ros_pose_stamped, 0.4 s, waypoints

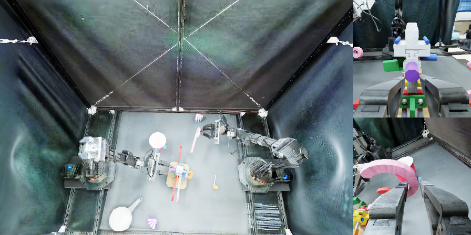R 207 -123 197, 13 98 -13, 91 -17 -37, 14. L -2 28 134, -16 -99 -2, -99 16 0, 19. Camera -219 16 1240, 44 -1 -90, 1 -100 1
right_pose: {position: {x: 0.2068, y: -0.1227, z: 0.1966}, orientation: {x: -0.650, y: -0.379, z: -0.403, w: 0.521}}
right_gripper: {position: 0.0143}
left_pose: {position: {x: -0.0016, y: 0.0281, z: 0.1343}, orientation: {x: 0.462, y: -0.544, z: 0.456, w: 0.533}}
left_gripper: {position: 0.0193}

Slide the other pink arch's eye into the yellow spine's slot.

right_pose: {position: {x: 0.2071, y: -0.1156, z: 0.1886}, orientation: {x: -0.660, y: -0.351, z: -0.367, w: 0.554}}
right_gripper: {position: 0.0000}
left_pose: {position: {x: -0.0016, y: 0.0281, z: 0.1344}, orientation: {x: 0.462, y: -0.543, z: 0.456, w: 0.533}}
left_gripper: {position: 0.0084}
